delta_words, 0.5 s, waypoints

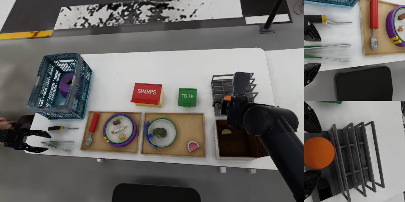R 205 791 320, 12 88 46, 97 0 -24, 72. L -626 794 184, 48 88 0, -13 8 -99, 44. Camera 858, -15 90 41, 99 16 0

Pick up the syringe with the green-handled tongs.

R up 1 away 1 cw 1 tipleft 1 open 1 L up 1 away 1 tipnear 1 close 2
